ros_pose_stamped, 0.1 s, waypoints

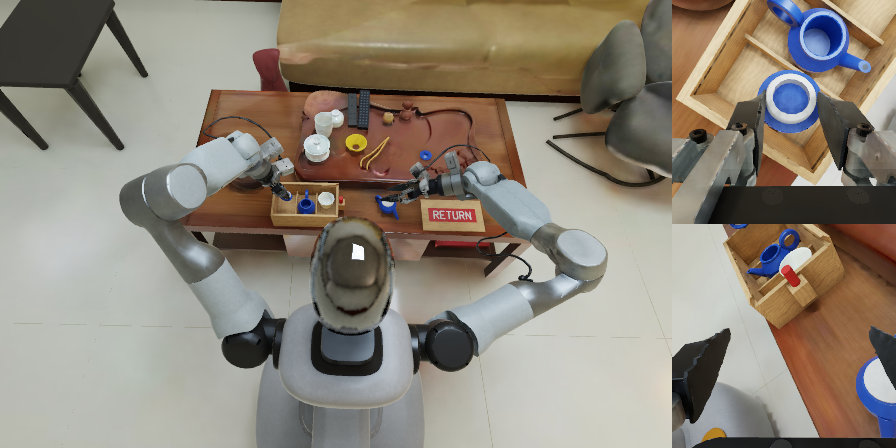R 502 -120 145, 7 87 -48, 78 -35 -52, 85. L 508 212 117, 16 -26 -95, -83 -56 1, 32. Camera -157 22 1176, 47 1 -88, 4 -100 1
right_pose: {position: {x: 0.5019, y: -0.1200, z: 0.1453}, orientation: {x: -0.782, y: -0.357, z: -0.250, w: 0.444}}
right_gripper: {position: 0.0849}
left_pose: {position: {x: 0.5080, y: 0.2122, z: 0.1175}, orientation: {x: 0.873, y: -0.462, z: 0.133, w: 0.079}}
left_gripper: {position: 0.0325}

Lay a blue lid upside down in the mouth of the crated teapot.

right_pose: {position: {x: 0.5050, y: -0.1434, z: 0.1276}, orientation: {x: -0.811, y: -0.405, z: -0.252, w: 0.339}}
right_gripper: {position: 0.0851}
left_pose: {position: {x: 0.4887, y: 0.2049, z: 0.1169}, orientation: {x: 0.847, y: -0.456, z: 0.234, w: 0.142}}
left_gripper: {position: 0.0224}
